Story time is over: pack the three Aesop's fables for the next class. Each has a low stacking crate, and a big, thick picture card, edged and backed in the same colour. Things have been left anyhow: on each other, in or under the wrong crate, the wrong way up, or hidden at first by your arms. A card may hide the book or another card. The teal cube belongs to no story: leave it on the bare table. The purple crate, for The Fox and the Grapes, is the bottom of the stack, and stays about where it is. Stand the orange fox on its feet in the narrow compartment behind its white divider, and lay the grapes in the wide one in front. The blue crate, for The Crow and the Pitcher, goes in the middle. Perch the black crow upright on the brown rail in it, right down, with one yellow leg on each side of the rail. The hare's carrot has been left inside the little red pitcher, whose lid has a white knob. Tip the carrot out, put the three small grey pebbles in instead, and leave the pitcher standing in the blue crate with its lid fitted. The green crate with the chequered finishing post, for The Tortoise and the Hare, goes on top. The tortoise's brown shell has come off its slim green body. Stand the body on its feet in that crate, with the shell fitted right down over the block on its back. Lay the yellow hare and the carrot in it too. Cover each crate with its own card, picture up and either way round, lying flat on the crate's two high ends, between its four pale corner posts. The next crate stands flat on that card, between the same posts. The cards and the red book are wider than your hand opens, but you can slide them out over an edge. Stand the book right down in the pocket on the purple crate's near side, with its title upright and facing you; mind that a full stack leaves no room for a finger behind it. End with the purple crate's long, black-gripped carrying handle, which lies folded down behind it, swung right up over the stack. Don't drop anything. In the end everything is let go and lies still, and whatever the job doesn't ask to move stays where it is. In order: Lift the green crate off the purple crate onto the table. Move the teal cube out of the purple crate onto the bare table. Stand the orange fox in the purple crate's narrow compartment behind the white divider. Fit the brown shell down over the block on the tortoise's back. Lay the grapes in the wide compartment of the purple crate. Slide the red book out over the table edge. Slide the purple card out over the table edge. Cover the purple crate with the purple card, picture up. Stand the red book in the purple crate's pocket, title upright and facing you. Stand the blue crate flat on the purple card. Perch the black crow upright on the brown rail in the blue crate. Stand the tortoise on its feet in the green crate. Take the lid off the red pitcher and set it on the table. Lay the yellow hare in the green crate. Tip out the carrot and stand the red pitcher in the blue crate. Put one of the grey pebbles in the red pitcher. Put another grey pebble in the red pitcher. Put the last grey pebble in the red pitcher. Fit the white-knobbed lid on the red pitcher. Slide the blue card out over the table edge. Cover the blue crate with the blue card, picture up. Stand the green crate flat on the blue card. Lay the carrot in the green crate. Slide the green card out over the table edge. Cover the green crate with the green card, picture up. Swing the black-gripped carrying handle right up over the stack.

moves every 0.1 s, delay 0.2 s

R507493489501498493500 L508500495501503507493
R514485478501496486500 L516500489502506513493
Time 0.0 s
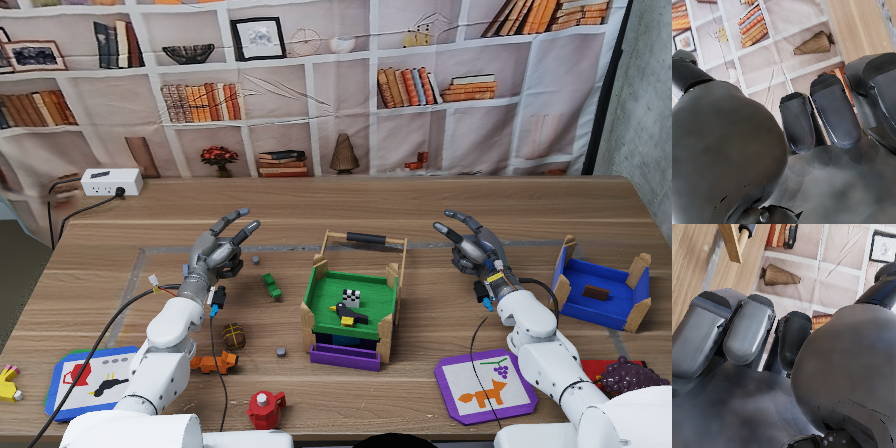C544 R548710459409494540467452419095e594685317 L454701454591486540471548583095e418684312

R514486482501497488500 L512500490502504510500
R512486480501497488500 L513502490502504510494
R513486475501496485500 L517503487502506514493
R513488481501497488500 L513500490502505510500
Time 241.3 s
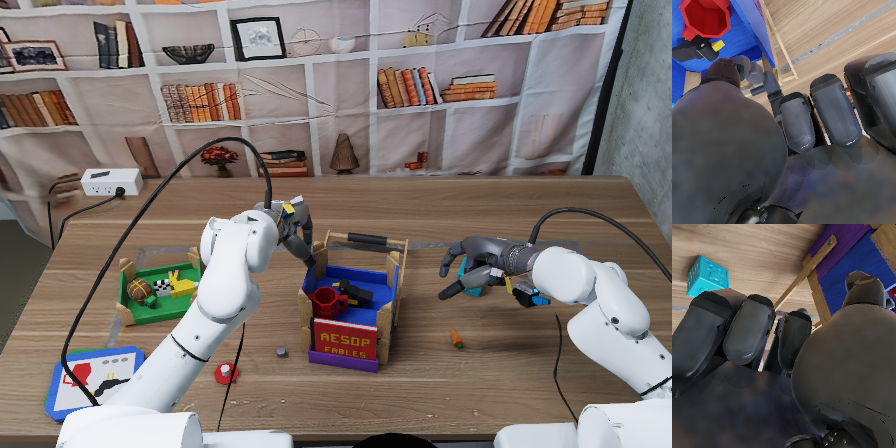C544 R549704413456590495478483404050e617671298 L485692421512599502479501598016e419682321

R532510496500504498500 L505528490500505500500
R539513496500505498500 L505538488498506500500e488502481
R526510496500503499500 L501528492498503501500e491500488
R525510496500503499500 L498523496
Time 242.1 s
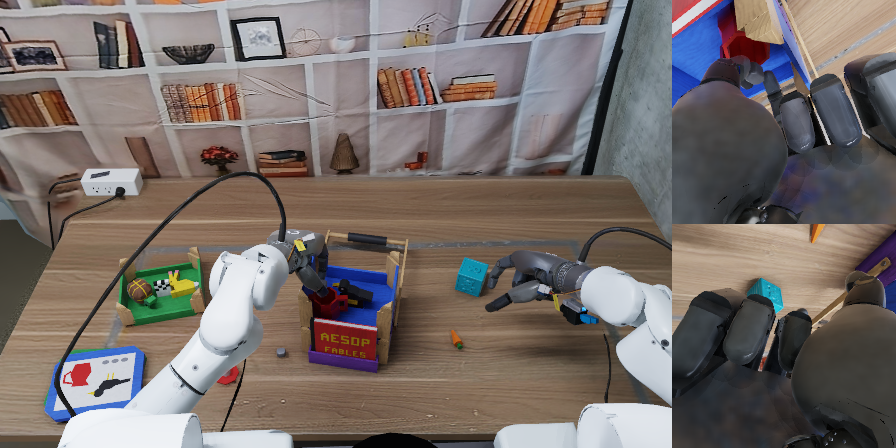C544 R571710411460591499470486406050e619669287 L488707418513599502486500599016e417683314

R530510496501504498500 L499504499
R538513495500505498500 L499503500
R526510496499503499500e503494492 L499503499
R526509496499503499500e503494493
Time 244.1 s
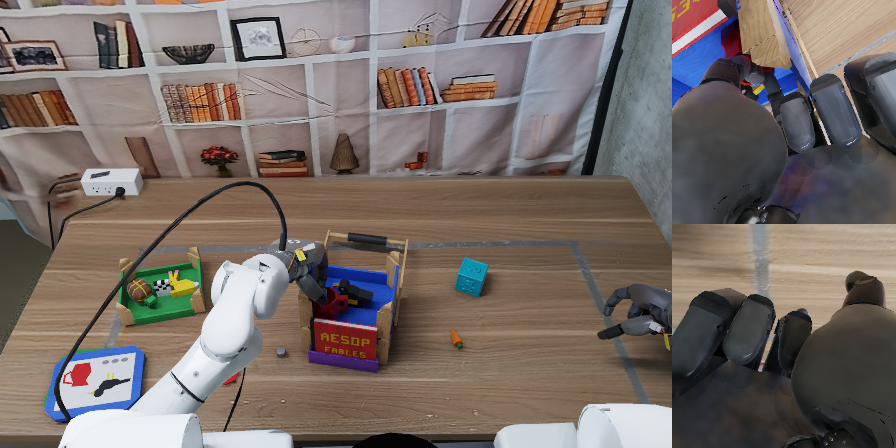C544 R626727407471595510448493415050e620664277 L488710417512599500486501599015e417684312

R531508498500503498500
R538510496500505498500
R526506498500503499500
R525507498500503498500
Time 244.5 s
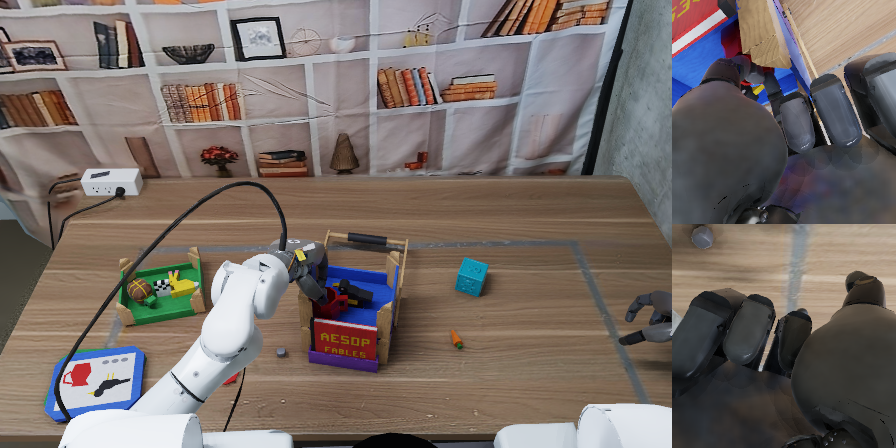C544 R638730406473596512444495417050e621664278 L488710417512599500486501599015e417684312

R531508498501503498500
R534511496500504498500
R524508496500503499500
R519506498500503499500
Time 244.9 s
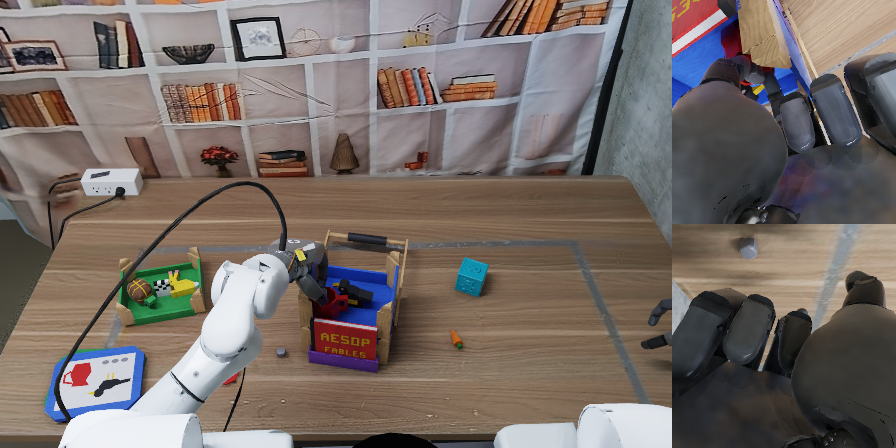C544 R649733405476596514441497419050e622664281 L488710417512599500486501599015e417684312

R519506498
R518506498500502499500
R515504499
R512504499500501499500
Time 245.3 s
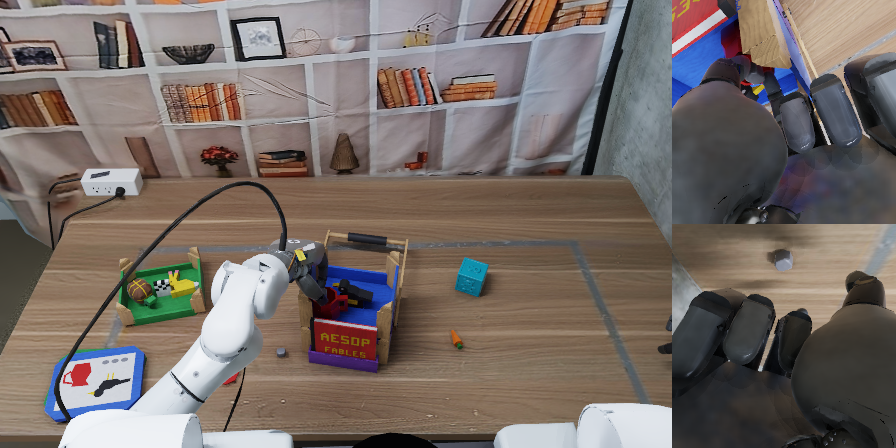C544 R656735405478596515439498421050e622663283 L488710417512599500486501599015e417684312

R510503499
R508503499500501499500
R508503499
R508503499500501500500
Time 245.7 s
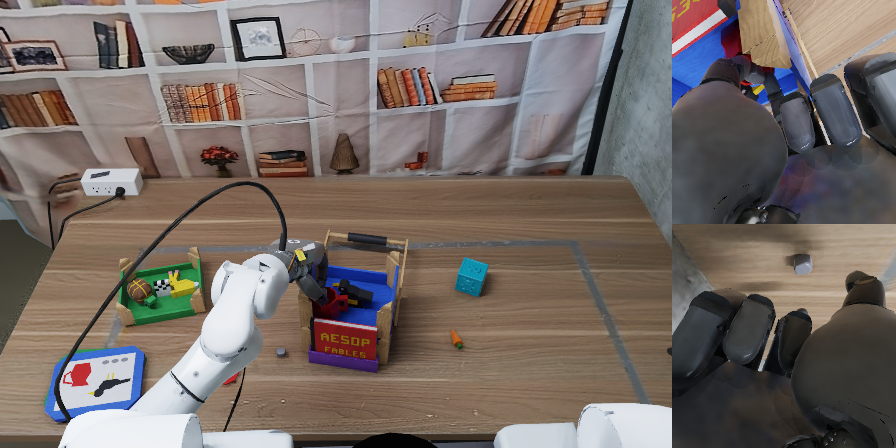C544 R660736404479596516438499422050e623663285 L488710417512599500486501599015e417684312

R508503499
R505502500
R503501501
hold
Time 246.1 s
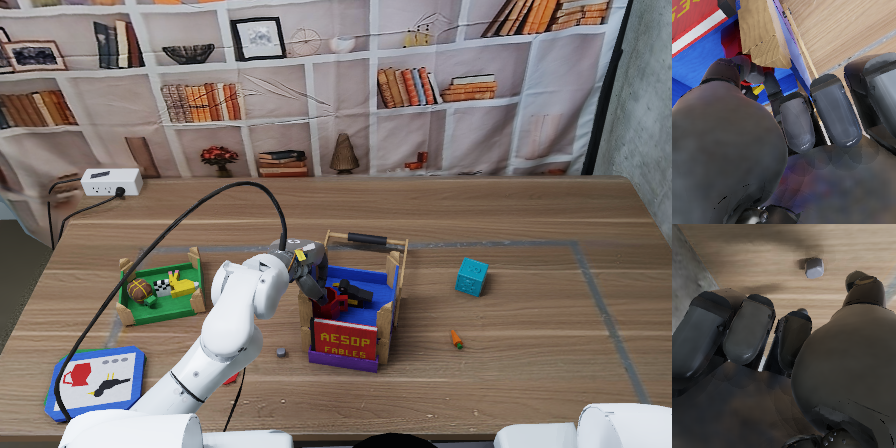C544 R662737404479596516437499422050e623663286 L488710417512599500486501599015e417684312

hold
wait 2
L500500500500501500510
L500500500500501500510
L499500501500500500505
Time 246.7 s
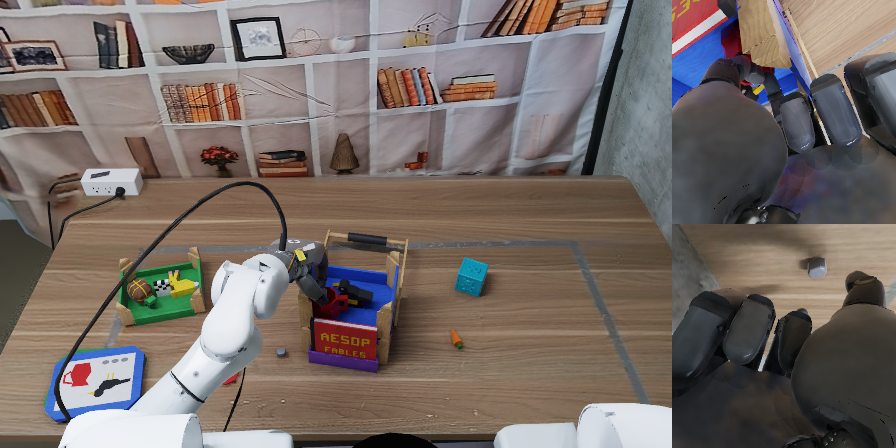C544 R663737404479596516437499422050e623663287 L488710417512599500487502599017e417684312

hold
hold
hold
hold
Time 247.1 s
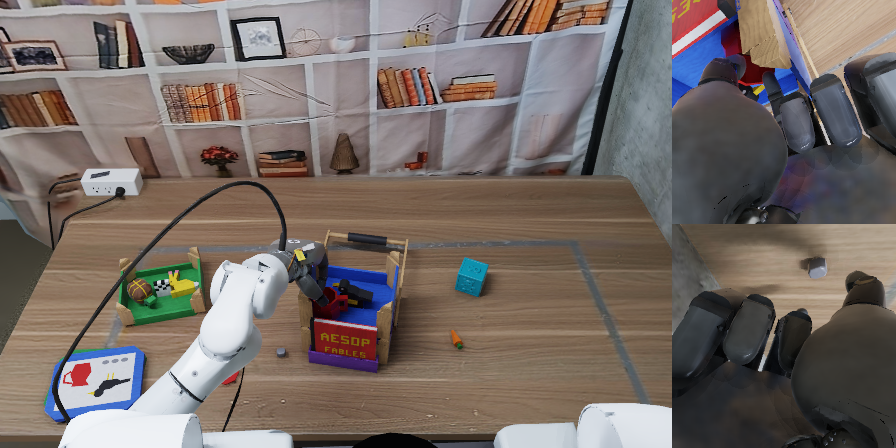C544 R663737404479596516437499422050e623663286 L488710417512599500487502599021e416683312

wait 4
R500502500500509499500
R499504500500517499500
R494505498500518501500
R494504500500518501500
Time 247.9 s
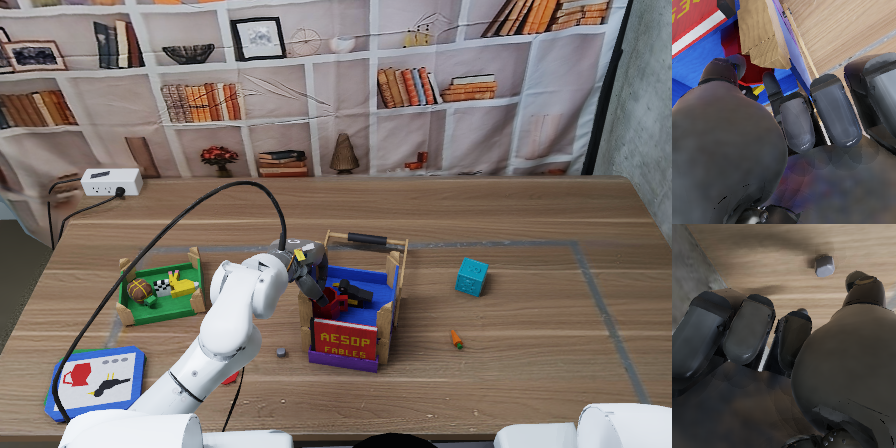C544 R664738405482597518428500431050e621666284 L488710417512599500487502599021e416683312

R496504501500517500500
R493506503501515500500
R494505503501511500500
R494505503501504501500
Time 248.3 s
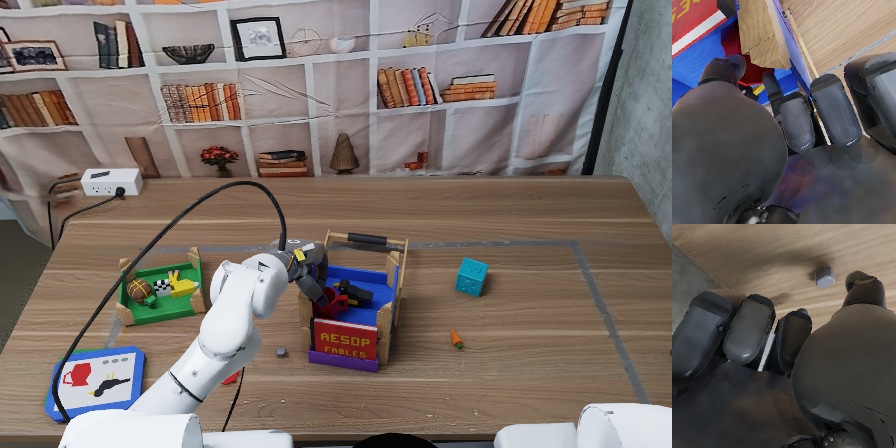C544 R663741404488597522412500453050e615672280 L488710417512599500487502599021e416683312

R497505502
R500507500
R499509499499501500500
R499509499
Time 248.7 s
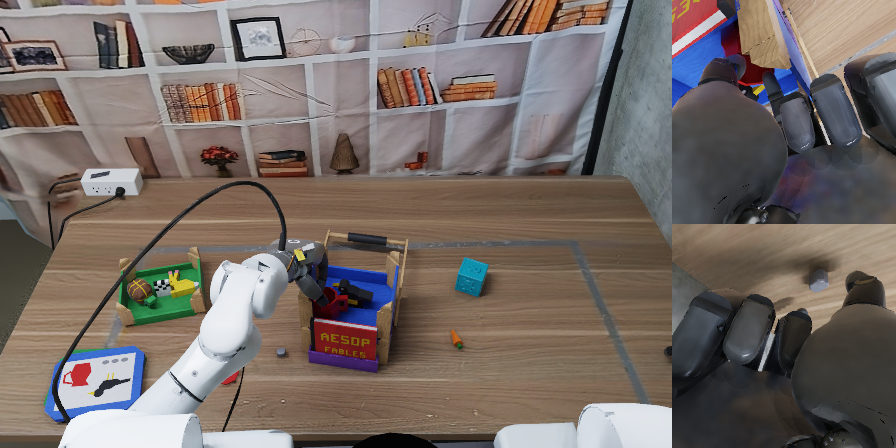C544 R663742405488597523411500454050e613674281 L488710417512599500487502599021e416683312

R499508500500501500500
R500507499
R499504499500501501462
R500502500500501501462
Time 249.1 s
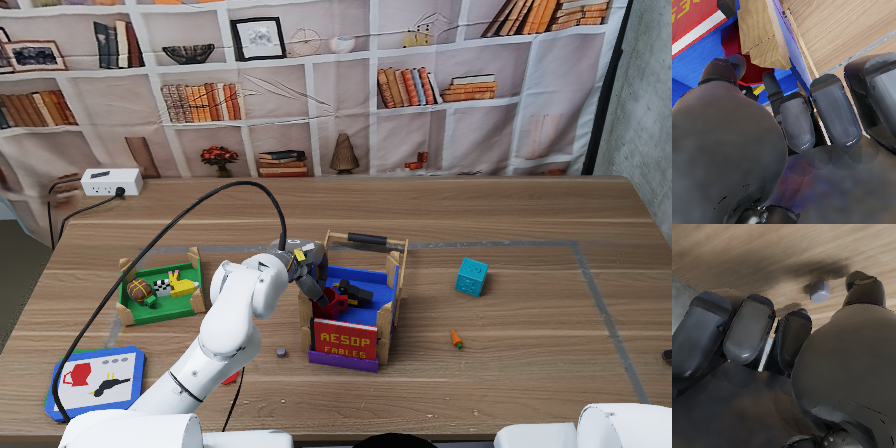C544 R662745404489597523411500455050e612675281 L488710417512599500487502599021e416683312

R500501500500500500489
hold
hold
hold
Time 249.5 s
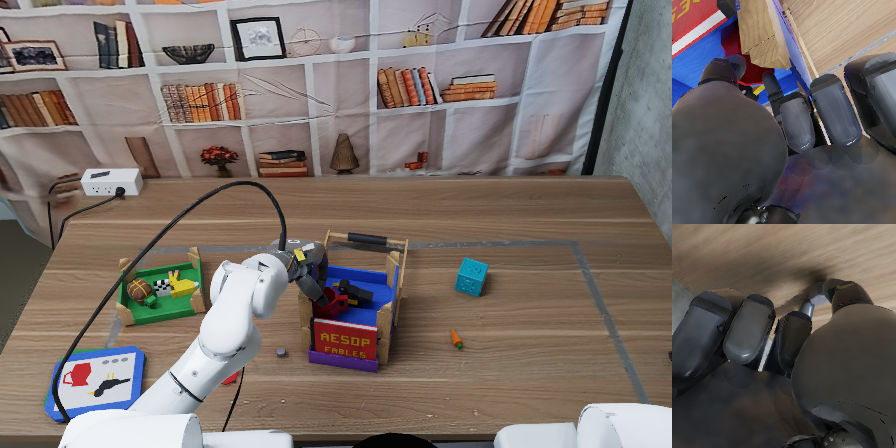C544 R662745405488597523410500456015e612675281 L488710417512599500487502599021e416683313

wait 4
R489490500500499500500 L500482500500501499500
R479479502500497500500 L499464500
R470477505501494500500 L489459499501502499510
R467482505501493500500 L481466496502503498510
R465486504500494500500 L473472495501502499505
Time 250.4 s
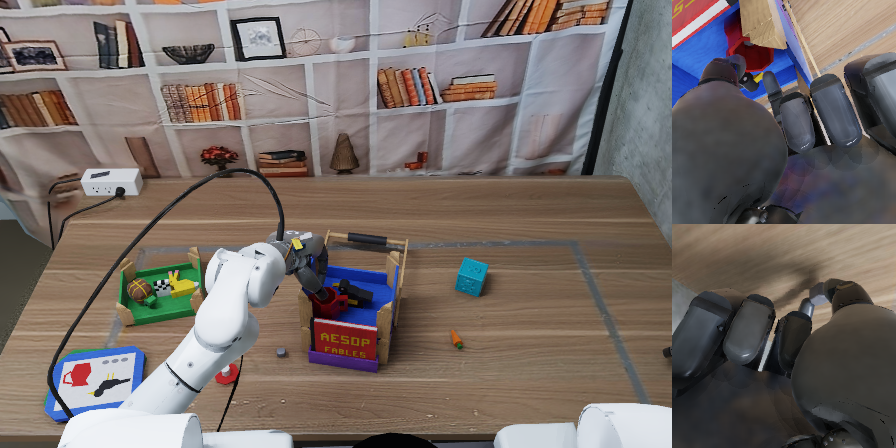C544 R655740405487597522412500452015e612675279 L487701416514599498489503599026e414682314

R476491503500496500500 L480483496
R474491503500495500500 L478490494501501499513
R469490503500495500500 L473495488500503498513
R462487505500493500500 L464495489500502499506
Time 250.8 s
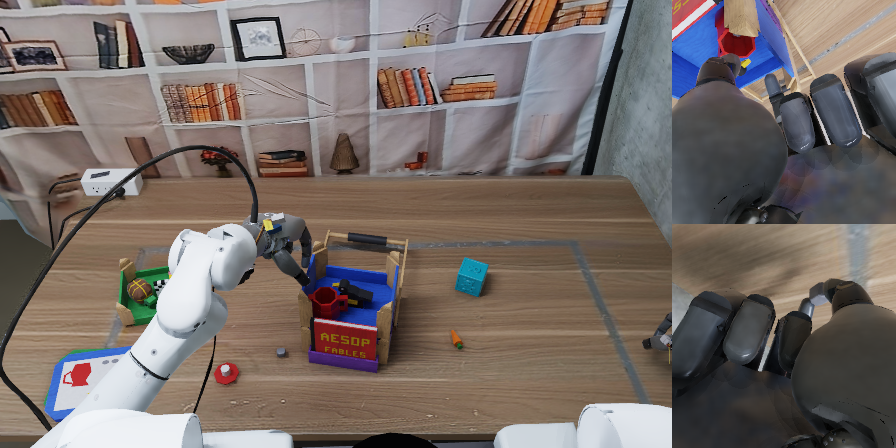C544 R645736405486597521415500447015e612674275 L480692414517599499493502600036e408678312

R474491504500495500500 L473497493
R475491503500495500500 L482513495500501500500
R470489503500495500500 L488528494500503498500
R462486505501493500500 L485538493498502498500
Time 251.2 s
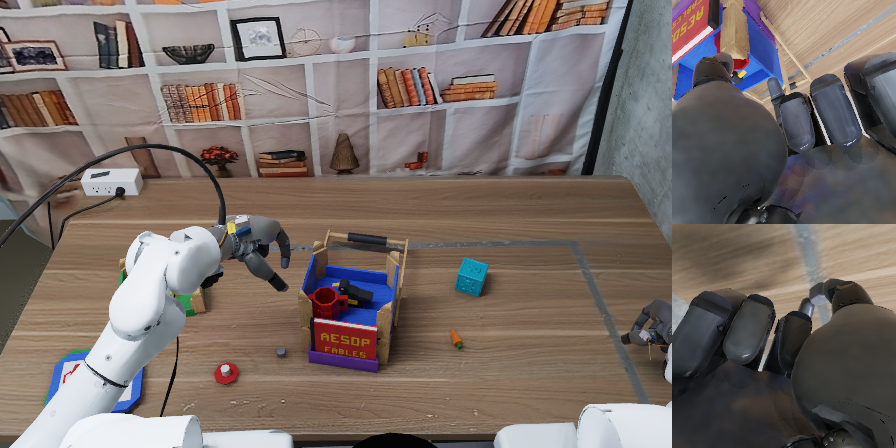C544 R632732406484597520420499440015e612673274 L470692411519598500497500600041e402675302

R474490504500495500500 L487529493e493496483
R475491503500496500500 L493529495498501499500e495497488
R470489504500495500500 L497534498499502499500
R461487505500493500500 L498542497498502499500
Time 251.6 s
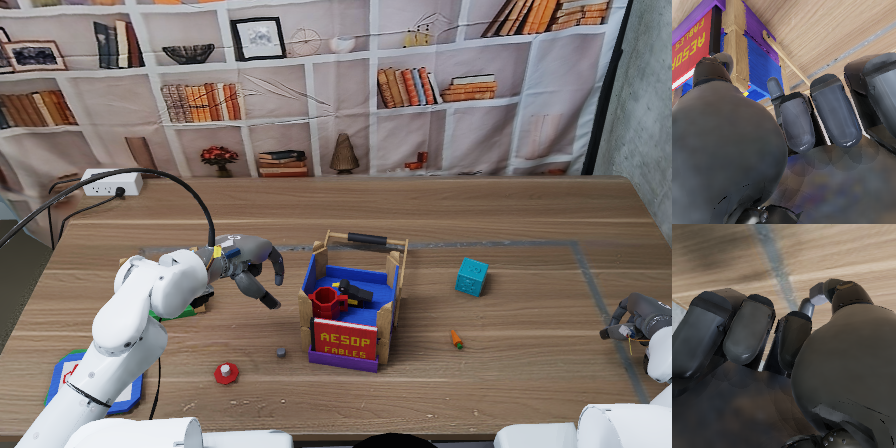C544 R623728407484597519423500436015e612672273 L467701410522598500499501600041e401675297

R474490504500495500500 L500531495
R474490504501495500500 L500530495498502499500
R470488505501495500500 L501534497
R462486505500493500500 L500542496498502499500
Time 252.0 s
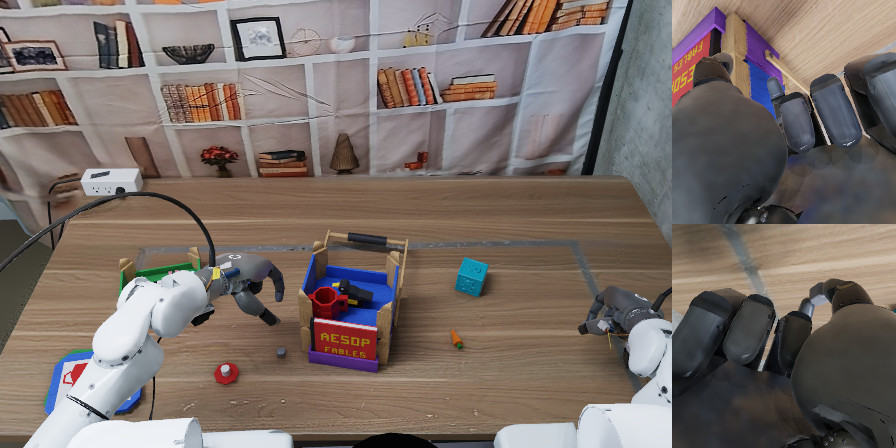C544 R609724408482597518429500430015e613672274 L466715410523597499502501600041e401676294

R473489504500495500500e506496507 L501530495
R474489505501495500500 L500530496498502499500
R469488505501494500500 L501533498500502498500
R462485506501493500500 L500540497499502499500
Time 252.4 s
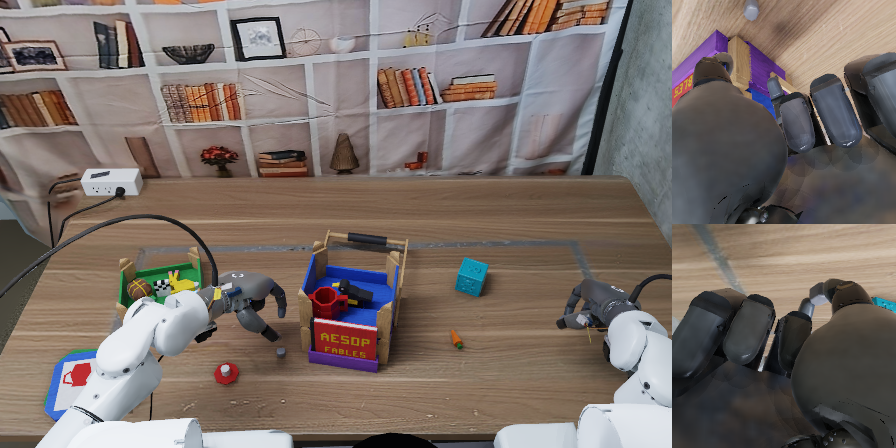C544 R598721409481597516434499425015e614671277 L467727409525597498505501600041e402677294

R474489504500496500500 L500528497
R474489504500495500500 L501513498
R469487505501494500500 L502502500
R463485506501493500500
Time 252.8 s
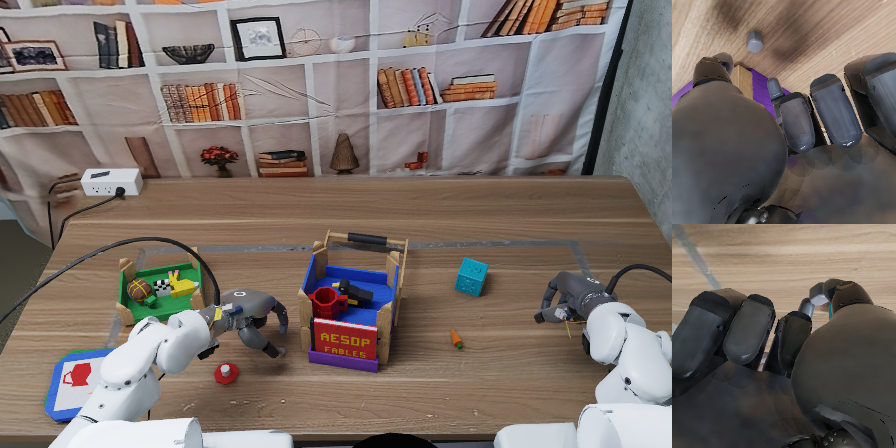C544 R588718409480597515438499421015e615671280 L466736409525597496506502600042e403678294

R474489504500495500500 L501501499
R474489505501495500500 L501502499
R469487505501495500500 L501502499
R462485505501493501500
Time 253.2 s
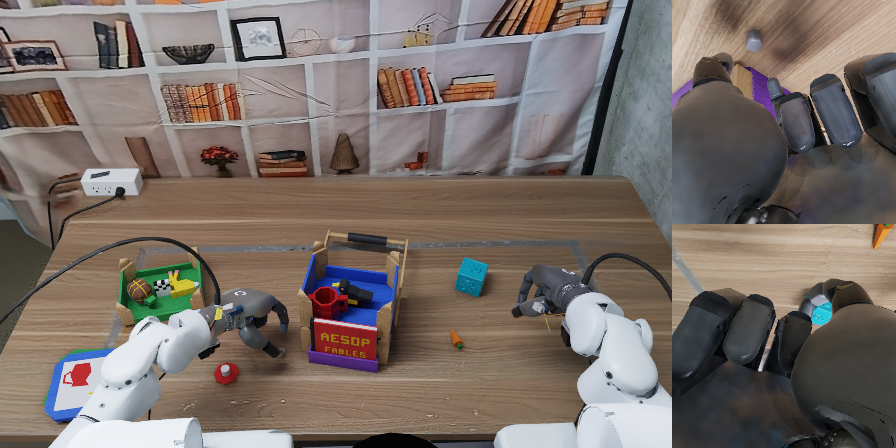C544 R577714410479597514444500417015e616671285 L466736409525597496506502600042e403678294

R473488504501495500500
R475489504500496500500
R468488504500495500500
R462484506501493500500
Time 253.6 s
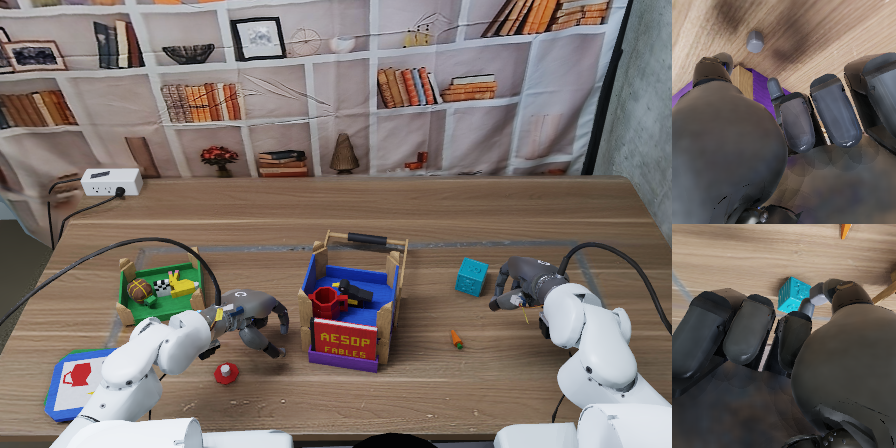C544 R564710411478597512450499413015e616672293 L467736409525597496506502600042e403678294

R473488505501495500500
R474488505501495500500
R469488504500494500500
R463485505501493500500
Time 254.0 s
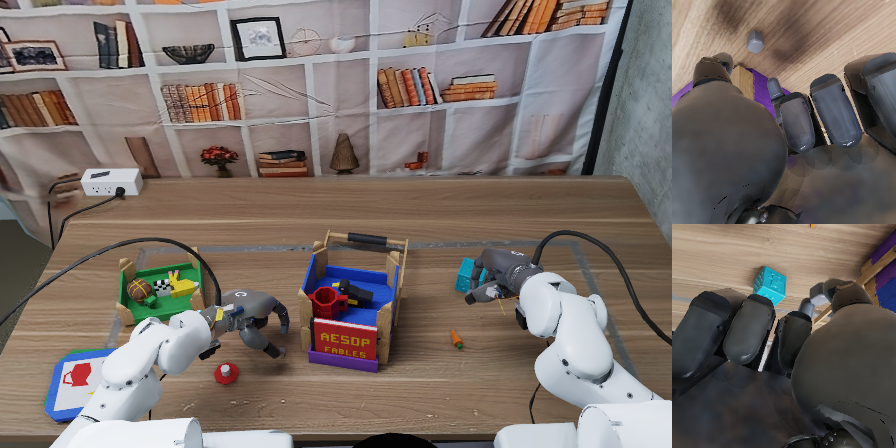C544 R554706412477597510455499411015e615673300 L467736409525597496506502600042e404678294

R475488504501495500500
R474488504501495501500e497498522
R469487504501495500500
R463485505501493500500
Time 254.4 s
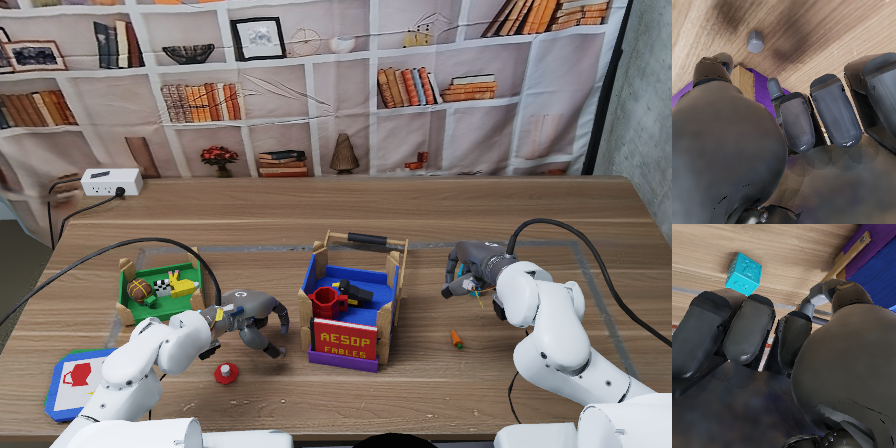C544 R542702413476597509462499407015e613674310 L467736409525597496506502600042e404678294

R473488504501495501500
R475489504500496500500
R470489504500495500500
R462485505501493500500
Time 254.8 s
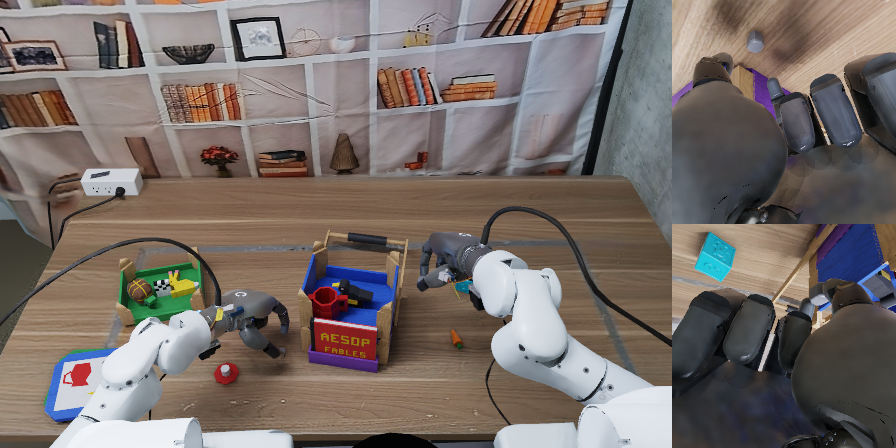C544 R530698414475597507469499405015e609674319 L467736409525597496506502600042e404678294

R475489504501495500500
R475489504500495500500e485504517
R471489505500495500500e481504521
R464486505501494500500
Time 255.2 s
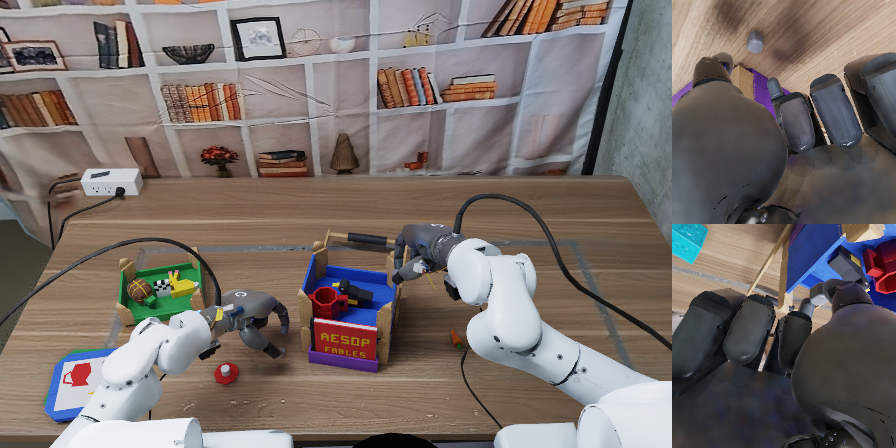C544 R519694415475597505476499403015e603675328 L467736409525597496506502600042e404678294

R476490504501496500500
R475490504500495500500
R470491504500494500500
R464487505501493500500
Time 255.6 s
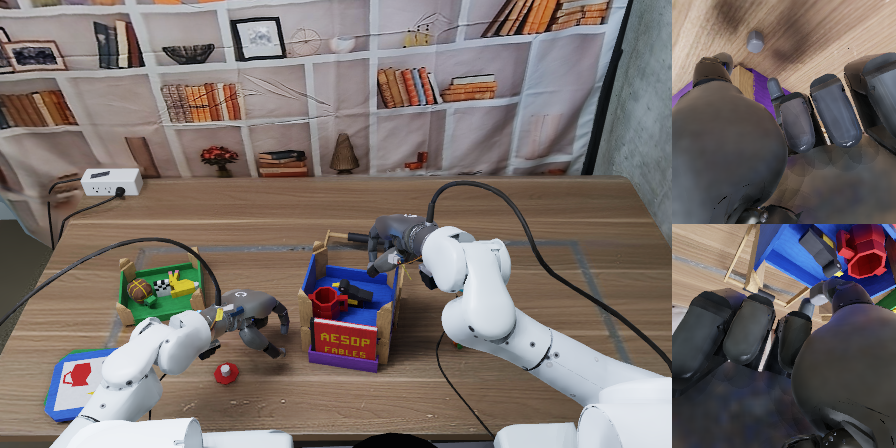C544 R507690415474597503483499401015e596675335 L467736409525597496506502600042e404678294

R476491504501496500500
R477502504501494500500
R472512504500491500500e491499507
R470516503499491500500e490500507
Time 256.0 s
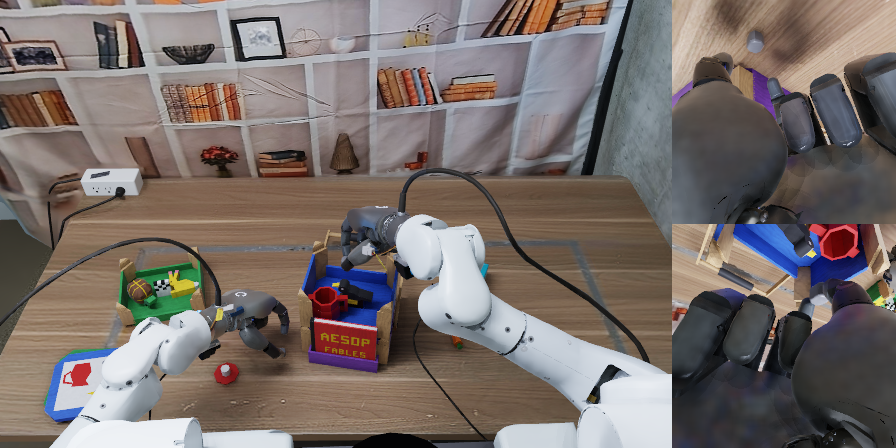C544 R497688417474597503490500400015e591675339 L467736409525597496506502600042e404678294

R484523504500493499500
R494528502500494499500
R502531500499496499500
R503525501500497500500
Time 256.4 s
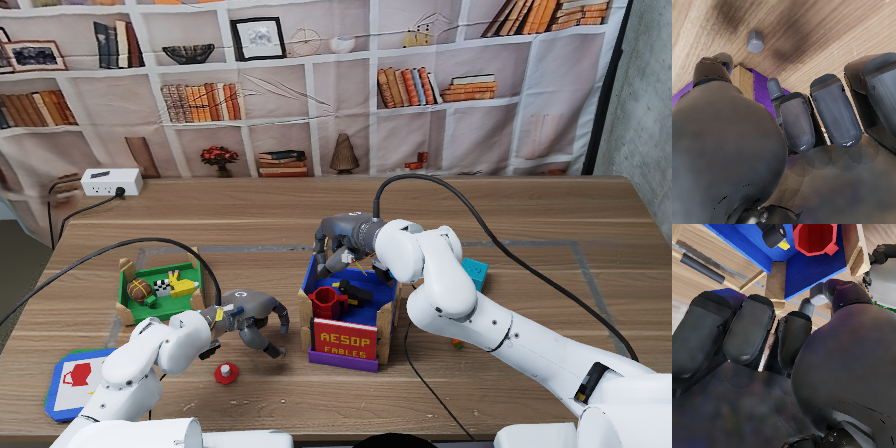C544 R489698417474597499503500400015e589676338 L467736409525597496506502600042e404678294

R503517501
R503514500
R501512501
R501511500499499500500
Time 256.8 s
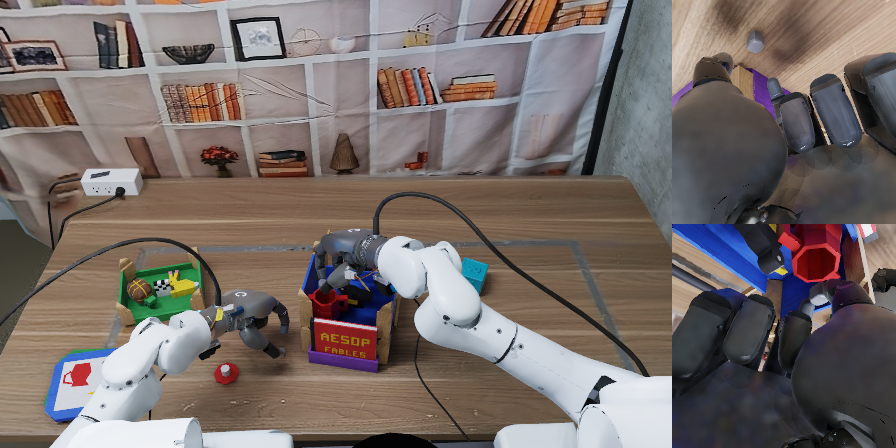C544 R489705417474597499505500400015e591678335 L467736409525597496506502600042e404678294

R501510500
R502508501
R502508501
R502508501
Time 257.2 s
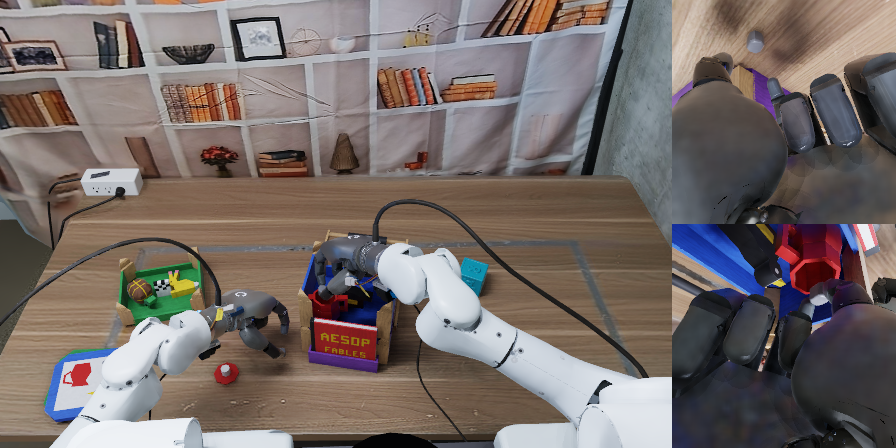C544 R489709417474596498506499400015e591679334 L467736409525597496506502600042e404678294

R502507500
R501504500
hold
hold
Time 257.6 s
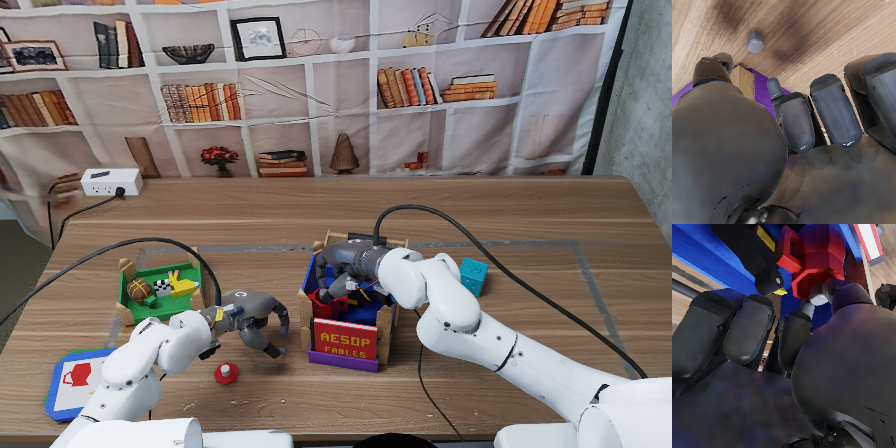C544 R489711417474597498506499400015e591679333 L467736409525597496506502600042e404678294

hold
hold
R501500501501499500511
R500500500501499500511
R502501500500500499506
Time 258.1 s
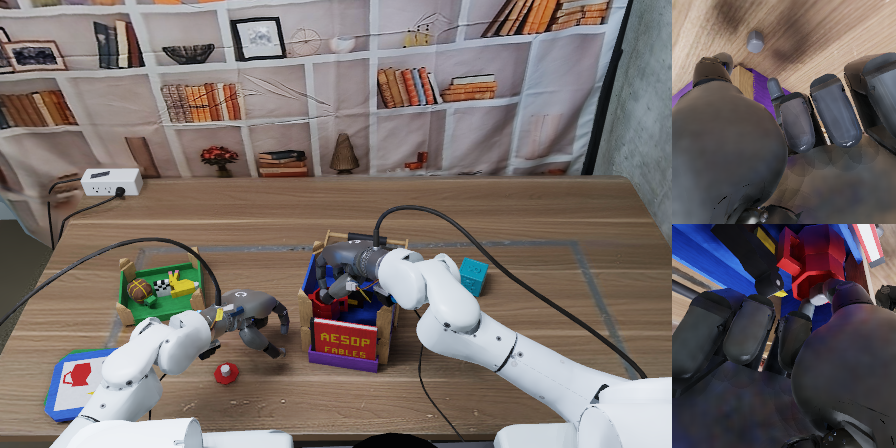C544 R489711417474596498507500400018e591679333 L467736409525597496506502600042e404678294

hold
hold
hold
hold
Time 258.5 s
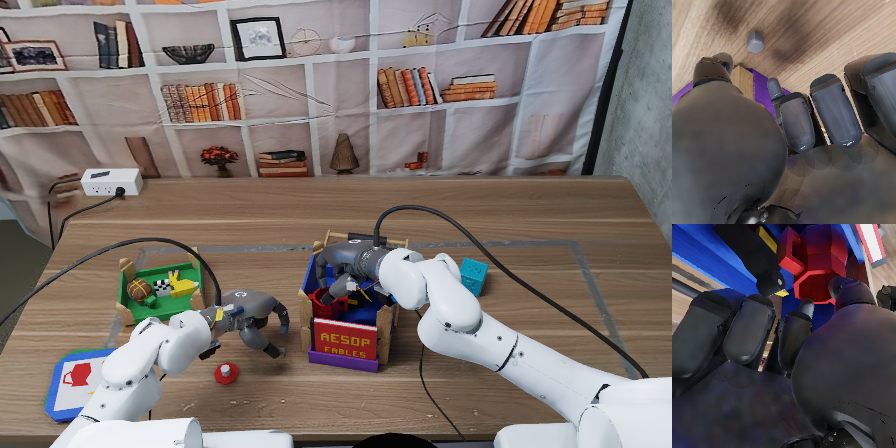C544 R489711417474597498506500400023e592679333 L467736409525597496506502600042e404678294

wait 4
L501502500500494499500
L501504500500487499500
L503506497499484499500
L504506496499484499500
L505507495499488499500
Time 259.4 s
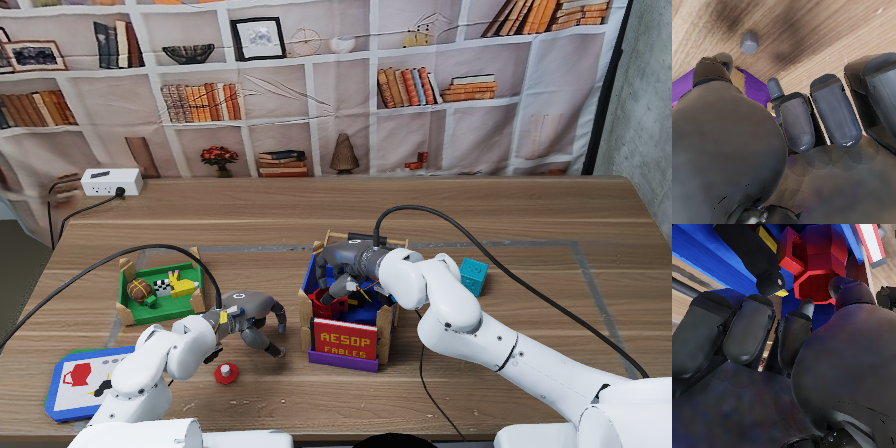C544 R489711417475597498507500400023e592679333 L466737410525597502488501599042e408681290

L506508494499491499500
L503509496499492499500
L504507497499494499500
L503507497
